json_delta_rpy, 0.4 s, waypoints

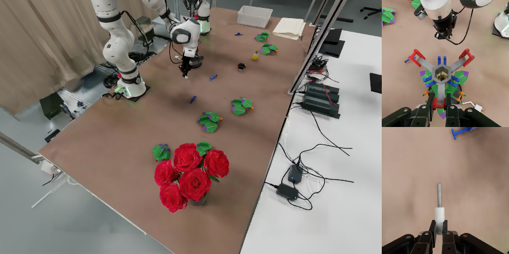R 270 -280 83, -14 -19 -97, -25 -94 22, 14. L 165 21 355, 19 -47 -86, -92 -39 1, 19. Camera 859 -1159 866, -32 51 -80, 86 50 -3

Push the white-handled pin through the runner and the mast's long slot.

{"right": {"position": {"x": -27.1, "y": 11.3, "z": 49.9}, "rotation": {"roll": 20.7, "pitch": 12.0, "yaw": 33.1}, "grip": 0.00}, "left": {"position": {"x": 0.3, "y": 0.0, "z": -0.4}, "rotation": {"roll": 0.2, "pitch": 0.0, "yaw": 0.0}, "grip": 0.01}}
